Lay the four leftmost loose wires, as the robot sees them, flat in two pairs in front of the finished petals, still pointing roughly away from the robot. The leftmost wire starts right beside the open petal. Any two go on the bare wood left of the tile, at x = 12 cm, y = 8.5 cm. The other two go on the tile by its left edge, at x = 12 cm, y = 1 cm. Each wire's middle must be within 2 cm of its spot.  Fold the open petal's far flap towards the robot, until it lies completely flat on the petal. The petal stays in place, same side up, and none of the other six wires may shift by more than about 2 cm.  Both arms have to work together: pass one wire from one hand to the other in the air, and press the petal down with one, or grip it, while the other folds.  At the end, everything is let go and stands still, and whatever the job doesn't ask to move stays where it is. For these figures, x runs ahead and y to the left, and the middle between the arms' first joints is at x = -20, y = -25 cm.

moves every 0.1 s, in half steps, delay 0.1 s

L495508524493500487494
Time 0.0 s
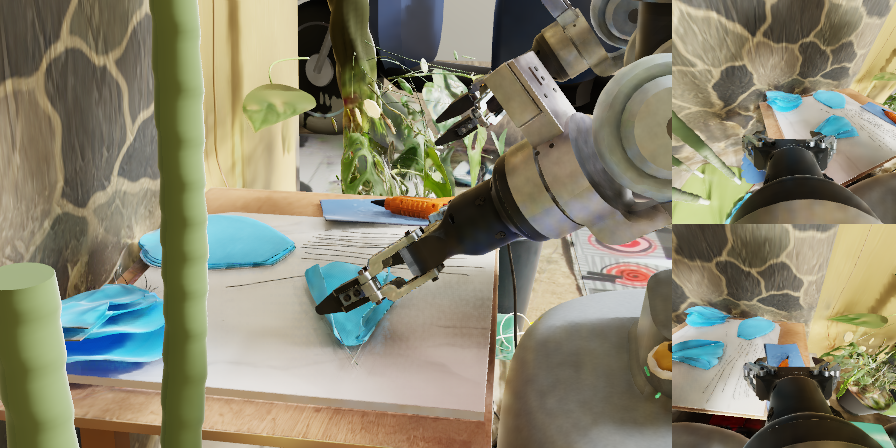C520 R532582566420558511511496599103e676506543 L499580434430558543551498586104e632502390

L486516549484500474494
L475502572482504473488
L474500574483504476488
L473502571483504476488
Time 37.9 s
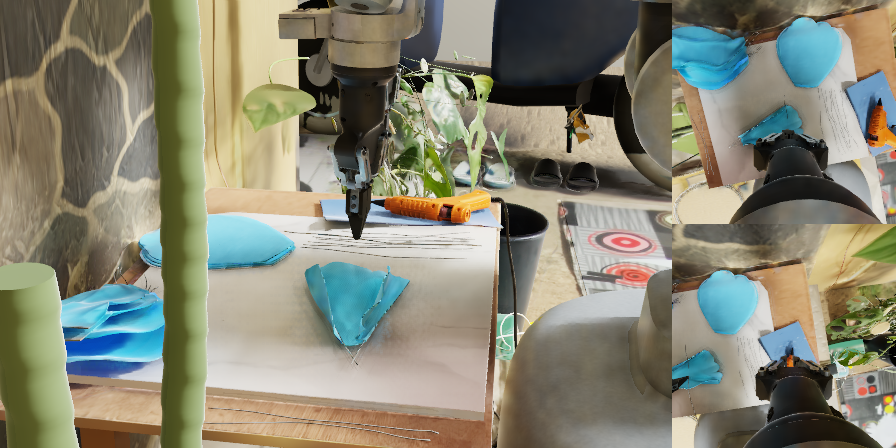C520 R514589565496600501534500594014e579484620 L504593495497600502540500592001e503482411

R488516453 L482500435499496502500
R484520438 L482500433
R486520444 L484500434500498500500e530494441
R488522444 L482502435498496499500e532496442
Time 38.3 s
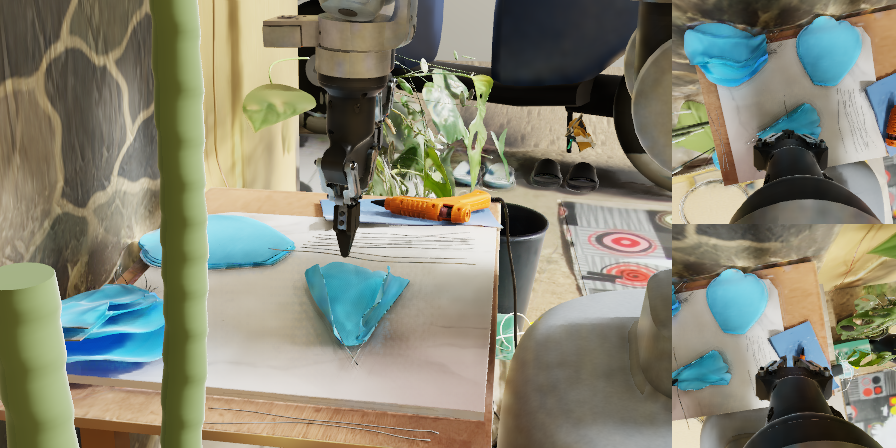C520 R511592555496600501535501594014e573488616 L500593482496600501539500592001e507479400

R488522444e448512469 L483506436
R487522446e449510468 L482512437500496500500
R482520446 L483516436
R480520447 L485524436
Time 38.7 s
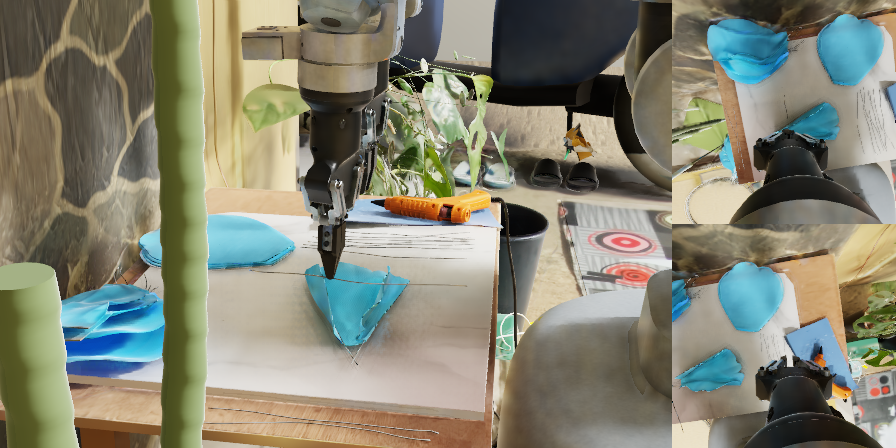C520 R508596543496600501535501594014e565492609 L497595469496600501537500593001e513477390

R484522447 L483526436500496500500
R487522451 L484528434
R489520456 L486528439
R492516471 L490520457
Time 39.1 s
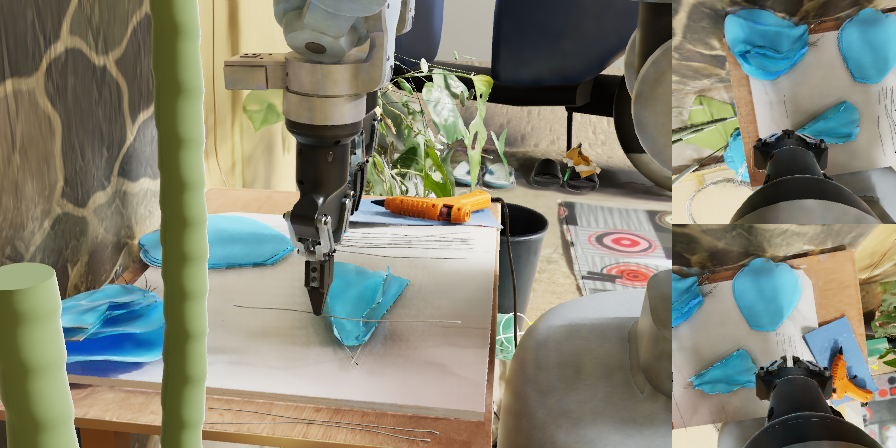C520 R505599531496600500535501594014e558496602 L493600458496600502535500594001e517475384

R494514481e469488482 L492518467
R495514488e470484485 L492518471e499490497
R489508490 L493520470e496488498
R490506493 L489514474
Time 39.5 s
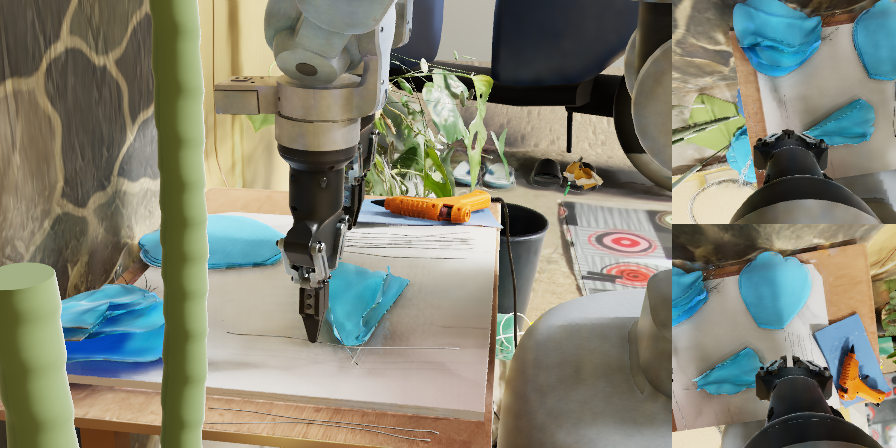C520 R504602527497600501535501594014e554496599 L493603452497600502535499594001e518474382

R494504495 L490508484
R497504501 L495508488
R499502506e484478501 L496512491
R500502504e481474502 L497516487e491494509
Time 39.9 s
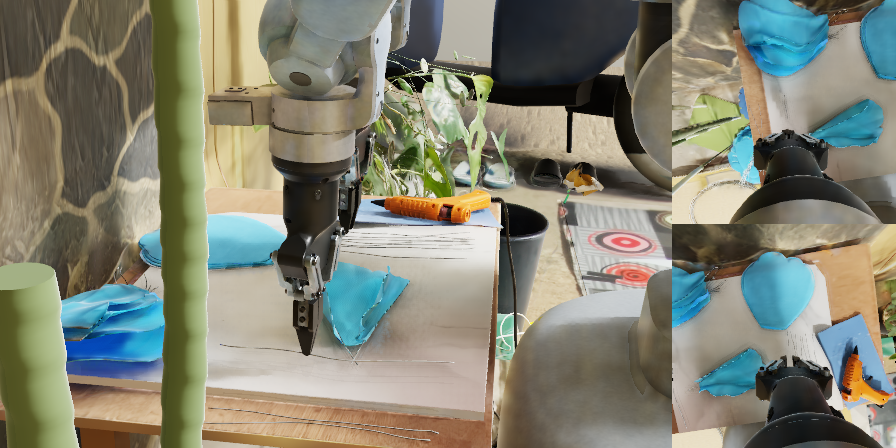C520 R504602526497600500535501594014e552496597 L491605450496600502535500594001e518473382

R493500505 L498514490e488490510
R494500504 L495510493
R497500505 L494510495
L496508496
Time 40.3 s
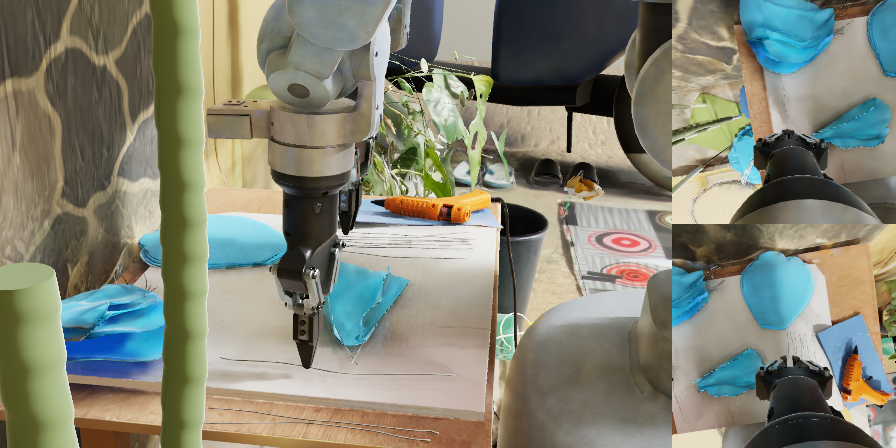C520 R503602527496600501534500594014e551494597 L491607448497600501535500594001e517473383

L498504499
hold
hold
hold
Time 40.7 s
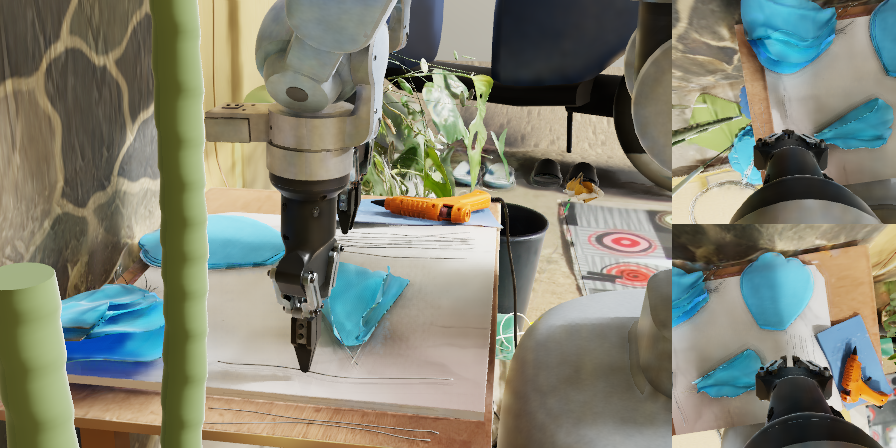C520 R503602527496600501534500594014e551494597 L491608448497600501535500594001e517473383

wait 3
R501512498
R501520498
R503524499
R503516499
R503514499
